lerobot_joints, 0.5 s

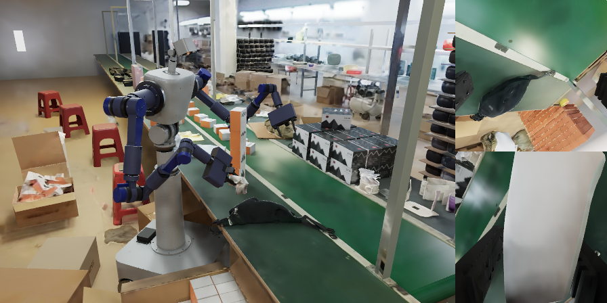R joints -77 72 114 -129 58 98 22, 488 -322 706, 55 50 -67, -1 -80 -60, 32. L joints 26 86 -66 -91 -38 98 -121, 604 248 771, 43 -45 -78, 87 -1 49, 81. Camera 933 -1609 1333, -33 88 -34, 94 35 0
{"right_j1.pos": -77.3, "right_j2.pos": 71.5, "right_j3.pos": 113.7, "right_j4.pos": -128.8, "right_j5.pos": 58.4, "right_j6.pos": 98.3, "right_j7.pos": 21.5, "right_grip.pos": 39, "left_j1.pos": 26.1, "left_j2.pos": 85.8, "left_j3.pos": -66.5, "left_j4.pos": -91.0, "left_j5.pos": -37.8, "left_j6.pos": 97.8, "left_j7.pos": -120.6, "left_grip.pos": 99}

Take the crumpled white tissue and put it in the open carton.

{"right_j1.pos": -86.0, "right_j2.pos": 61.7, "right_j3.pos": 127.8, "right_j4.pos": -126.5, "right_j5.pos": 64.7, "right_j6.pos": 105.3, "right_j7.pos": 18.5, "right_grip.pos": 32, "left_j1.pos": 26.1, "left_j2.pos": 85.8, "left_j3.pos": -66.5, "left_j4.pos": -91.0, "left_j5.pos": -37.8, "left_j6.pos": 97.8, "left_j7.pos": -120.6, "left_grip.pos": 100}
